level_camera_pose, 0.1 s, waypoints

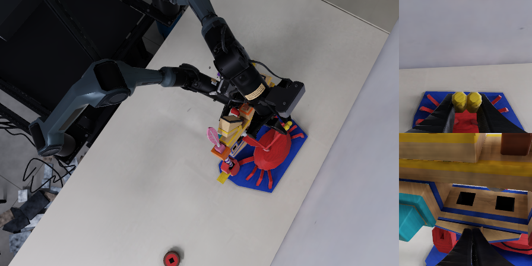R 164 850 265, 90 18 -38, -39 0 -92, 0. L 208 682 165, 64 62 -45, -58 0 -82, 22. Camera 964, 0 98 21, 100 0 0
R541712316590518462461500408000 L552670291564562455442500418022

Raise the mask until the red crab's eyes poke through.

R544711313590519461460501408000 L552668291565560454442500418021
